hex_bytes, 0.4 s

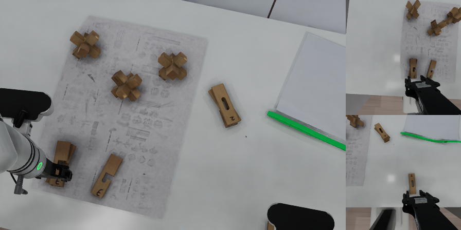R 194 903 -9, 3 99 13, 98 -1 -18, 44. L -239 882 146, -1 100 0, 99 1 -12, 45. Camera 949, 0 96 29, 100 0 0

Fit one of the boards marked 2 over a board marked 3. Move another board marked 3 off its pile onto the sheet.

7EA8198DE8268157E343F80C80E8ED7E581181F405
